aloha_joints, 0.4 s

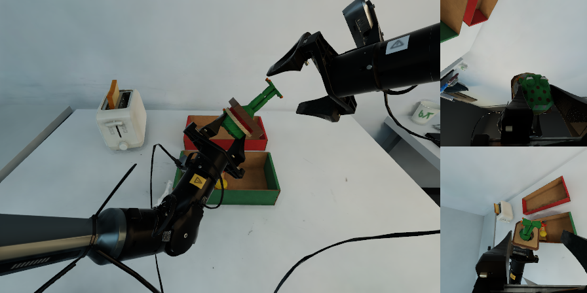R joints 21 74 -84 20 50 32, 326 -102 364, 63 55 -56, -1 -70 -71, 94. L joints -56 91 -41 -33 -63 -114, 327 1 277, 87 -45 19, 20 70 69, 52. Camera 15 32 512, 73 -2 -68, -1 -100 2
[-0.972, 1.590, -0.723, -0.570, -1.106, -1.989, 0.52, 0.374, 1.288, -1.465, 0.357, 0.877, 0.567, 0.94]

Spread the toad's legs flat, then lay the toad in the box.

[-0.972, 1.590, -0.723, -0.570, -1.106, -1.989, 0.12, 0.276, 1.280, -1.436, 0.460, 0.901, -0.357, 0.83]
